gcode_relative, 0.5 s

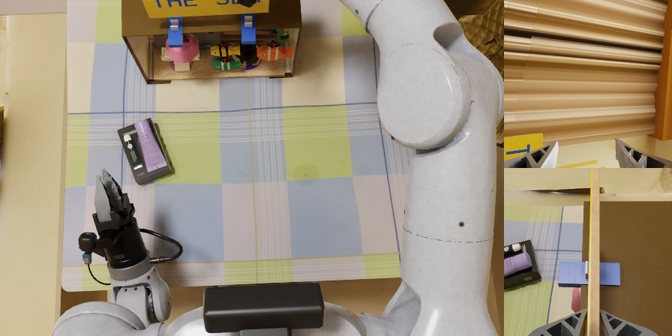R 561 55 369, 0 64 -77, 100 0 0, 5. L 270 246 284, 85 14 51, -52 7 85, 29. Camera 91 11 1116, 22 -1 -98, -5 -100 0

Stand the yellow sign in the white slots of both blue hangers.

T1 G91 G1 X-0.9 Y0.7 Z-7.6 A0.1 B0.1 C0.1 S0.0
T2 G91 G1 X0.0 Y0.0 Z0.0 A0.0 B0.0 C0.0 S29.5
